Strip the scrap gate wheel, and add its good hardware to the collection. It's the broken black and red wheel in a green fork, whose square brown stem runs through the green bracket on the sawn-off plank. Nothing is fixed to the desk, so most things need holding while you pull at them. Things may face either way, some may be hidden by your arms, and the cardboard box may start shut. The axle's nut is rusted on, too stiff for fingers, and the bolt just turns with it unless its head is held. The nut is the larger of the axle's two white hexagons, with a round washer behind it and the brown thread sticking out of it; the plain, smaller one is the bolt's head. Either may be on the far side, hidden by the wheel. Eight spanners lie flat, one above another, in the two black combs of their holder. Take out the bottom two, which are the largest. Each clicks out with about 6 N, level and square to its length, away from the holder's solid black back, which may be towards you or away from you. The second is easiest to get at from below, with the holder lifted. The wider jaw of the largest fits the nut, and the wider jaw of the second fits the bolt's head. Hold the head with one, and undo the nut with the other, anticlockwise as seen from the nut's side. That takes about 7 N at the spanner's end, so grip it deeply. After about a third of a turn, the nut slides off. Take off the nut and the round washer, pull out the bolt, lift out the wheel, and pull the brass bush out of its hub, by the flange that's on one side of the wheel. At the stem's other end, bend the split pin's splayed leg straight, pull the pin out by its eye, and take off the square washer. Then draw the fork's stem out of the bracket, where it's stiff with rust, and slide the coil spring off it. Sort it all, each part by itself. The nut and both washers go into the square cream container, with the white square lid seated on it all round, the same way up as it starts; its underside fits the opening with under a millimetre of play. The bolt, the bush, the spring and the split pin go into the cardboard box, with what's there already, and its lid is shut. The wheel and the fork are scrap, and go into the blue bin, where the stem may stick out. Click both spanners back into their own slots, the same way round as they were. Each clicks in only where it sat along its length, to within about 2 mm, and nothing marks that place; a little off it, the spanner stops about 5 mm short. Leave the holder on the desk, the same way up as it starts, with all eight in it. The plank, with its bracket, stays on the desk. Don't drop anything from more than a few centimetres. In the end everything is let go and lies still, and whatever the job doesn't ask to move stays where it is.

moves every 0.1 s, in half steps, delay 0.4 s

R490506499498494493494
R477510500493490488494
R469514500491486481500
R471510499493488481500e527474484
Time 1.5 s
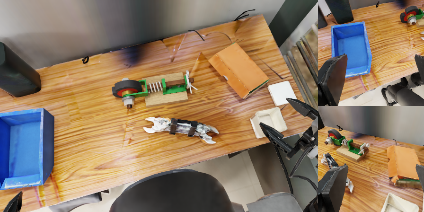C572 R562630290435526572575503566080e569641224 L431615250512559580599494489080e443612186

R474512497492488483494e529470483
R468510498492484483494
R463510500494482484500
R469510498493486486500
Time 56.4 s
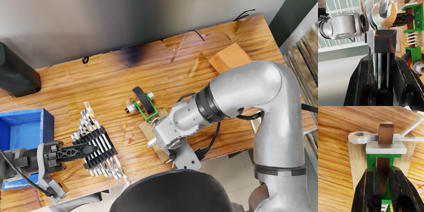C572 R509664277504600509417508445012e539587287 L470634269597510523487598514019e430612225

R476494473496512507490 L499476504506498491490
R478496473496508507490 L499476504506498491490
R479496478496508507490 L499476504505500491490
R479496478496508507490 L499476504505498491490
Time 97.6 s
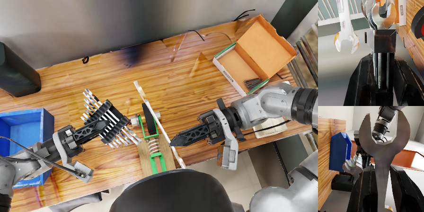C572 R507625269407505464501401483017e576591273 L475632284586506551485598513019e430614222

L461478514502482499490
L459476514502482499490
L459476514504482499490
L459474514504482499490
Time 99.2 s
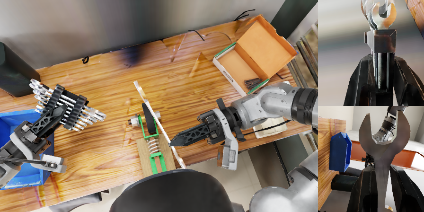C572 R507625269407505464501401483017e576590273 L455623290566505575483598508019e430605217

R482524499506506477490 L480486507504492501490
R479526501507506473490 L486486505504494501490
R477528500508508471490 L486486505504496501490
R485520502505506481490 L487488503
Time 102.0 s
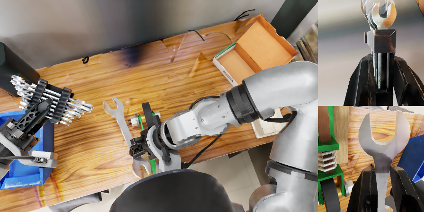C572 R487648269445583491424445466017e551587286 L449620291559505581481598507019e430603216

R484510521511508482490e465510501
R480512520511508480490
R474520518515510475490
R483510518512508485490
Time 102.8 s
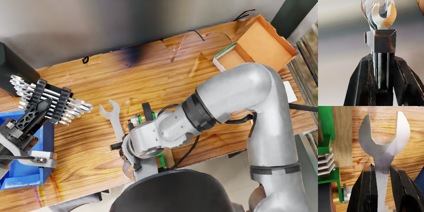C572 R482656269469595502410471466017e533589286 L449620292559505581481598507019e430603216

R485508519510506486490
R487510517510506486490
R484514514510506486490
R487512519510506486490
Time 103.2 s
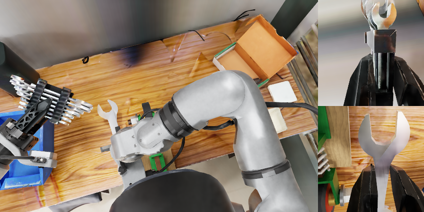C572 R479659270482598507406485468017e525590284 L449620292559505581481598507019e430603216

R490510520509506488490
R495510519508504492490
R499510518507504496490
R502512515
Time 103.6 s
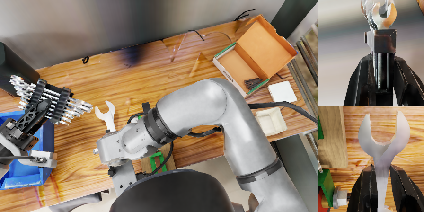C572 R476661269490599510405493470017e519592282 L449620292559505581481598507019e430603216

R503512513
R500512515
R498510516
R498510516
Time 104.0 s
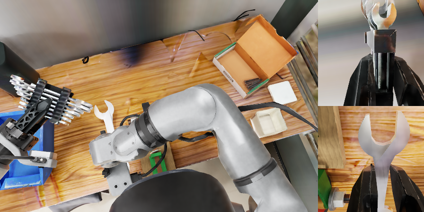C572 R475663270494599512404498471017e516593280 L449620292559505581481598507019e430603216

R500510516
R500510515
R500510516
R500510515
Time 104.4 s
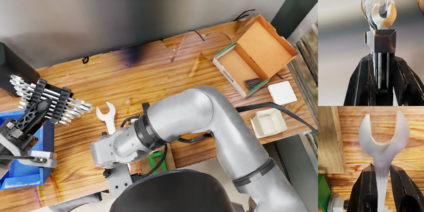C572 R476666270495599512404499472017e515595280 L449620292559505581481598507019e430603216

R500510516
R500510515
R498510516
R500508515
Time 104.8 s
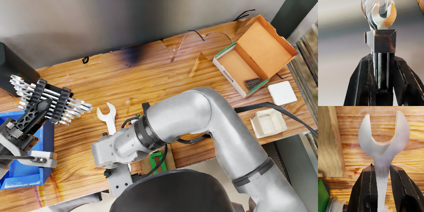C572 R476667270495599512404499472017e515596280 L449620292559505581481598507019e430603216

R500504516
R500500515
R500500515
R500500515
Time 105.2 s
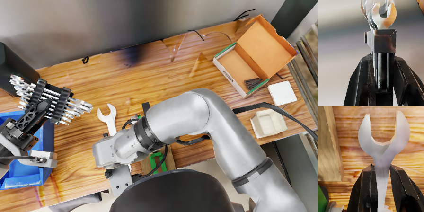C572 R476669270495599512404498472017e515597279 L449620292559505581481598507019e430603216

R500500515
R500500515
R501500513
R501500511
R500498506
R501498504
R501500504
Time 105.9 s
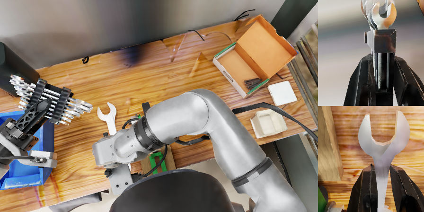C572 R475670271494599513404498472017e515598279 L449620292559505581481598507019e430603216

R501500504
R501498504
R501500504
R501500504
R501498504
R501498504
R501500504
R501500504
R501500504
R501498504
R501498504
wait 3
R501504504
R499506504
R499510502
R500508500
R501510498
R500510500
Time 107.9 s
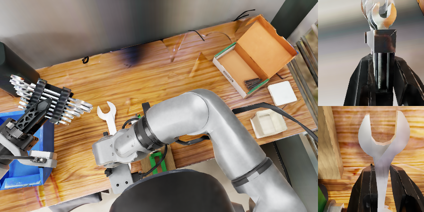C572 R475670272495599514404499472017e515598279 L449620292559505581481598507019e430603216

R500512500
R499510502
R499510502
R498510499
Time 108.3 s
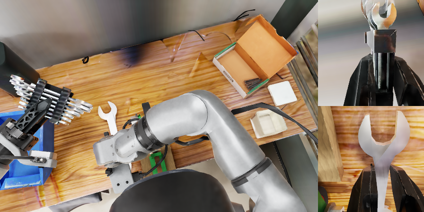C572 R476671272495599515404499472017e515599279 L449620292559505581481598507019e430603216

R499512498
R501510498
R500500500
hold
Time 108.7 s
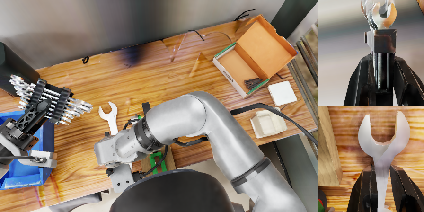C572 R476673272495599515404499472017e514600279 L449620292559505581481598507019e430603216

R501498498
R501498498
R502498501
R500498500500500500520
R500498500500500500520
R500498500500500500516
hold
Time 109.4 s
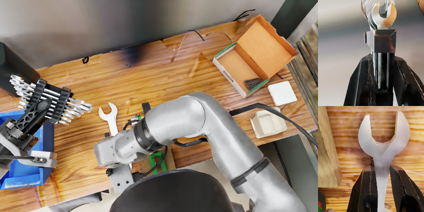C572 R476673272495599515404499472017e514600279 L449620292559505581481598507019e430603216

hold
hold
hold
hold
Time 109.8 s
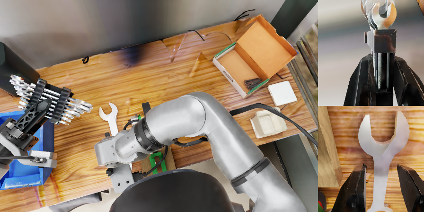C572 R476673272495599515404499472036e514600279 L449620292559505581481598507019e430603216

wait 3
R501488498
R501476496
R502468492
R503468490
R503468490
R503466490
R503472490
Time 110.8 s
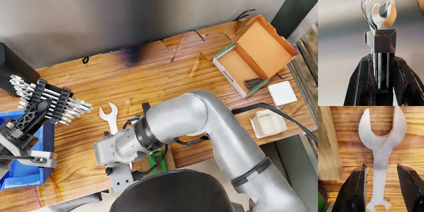C572 R475670272494599516404499472036e515598279 L449620292559505581481598507019e430603216

R505472491
R505472491
R504468493497500503500
R505468491
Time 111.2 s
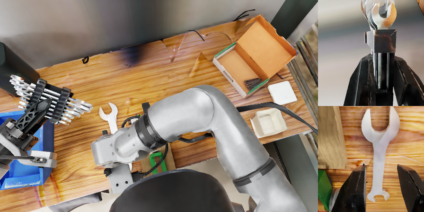C572 R476665272494599516404499472036e516594280 L449620292559505581481598507019e430603216

R506466491
R505472491498498501500
R512476493495496511500e533494517
R518480494491494518500
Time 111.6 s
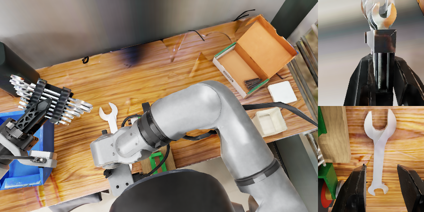C572 R477659271494599515404498472036e517590280 L449620292559505581481598507019e430603216

R522480494489492526500
R515488492493492519500
R517490490492492521507
R519492491491490525507
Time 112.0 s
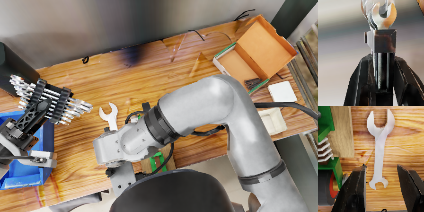C572 R479654270491599513404495472036e521587282 L449620292559505581481598507019e430603216

R526488495488490528505
R517494490493490519500
R520496489493488519500
R523494490490488522500
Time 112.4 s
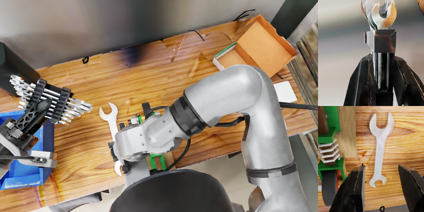C572 R482652271477597508407481470040e531587285 L449620292559505581481598507019e430603216

R531492494489490526500
R520496487491490516500
R520496487491488518506
R523494490490488522506
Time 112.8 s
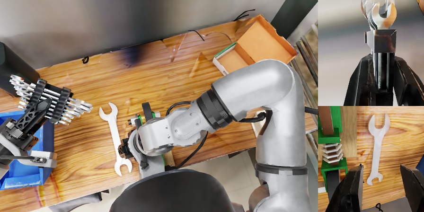C572 R486649271463593503411466468043e542587287 L449620292559505581481598507019e430603216

R531494494489490524500
R529492485489486524500
R529492485489486526500
R530492487487486525500e557518474
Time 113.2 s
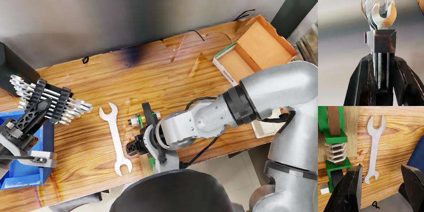C572 R490647271451587497418453467046e553587286 L449620292559505581481598507019e430603216

R530494487487486525506e551518472 L504502499500502500490
R529488491488488528506 L509502498500504500490
R526486495491488527500 L513504497
R525490492490490522500 L522508494500510500490
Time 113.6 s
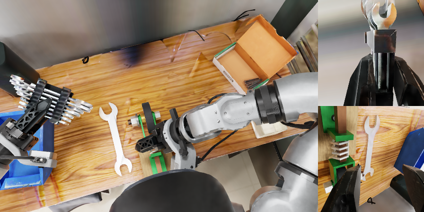C572 R495645271438578490429439466048e564589282 L449620292559505581481598507019e430603216

R521492491490490520500 L531510492500514500490
R520494493491492518500 L536512489500516500490
R520494493491492516500 L539510488501516498490
R518496494490494514500 L536508491501514498490
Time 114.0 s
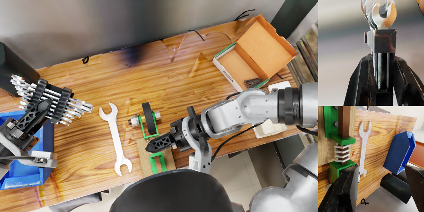C572 R500643271427566482442426466054e572590277 L450620291559505580481598508019e430603216

R518496494490496514500 L534510490500514500490
R520496495490496516500 L536512491500516500490
R521496497491496516500 L538512489500518500490
R522494496491494516500 L540512488500518500490
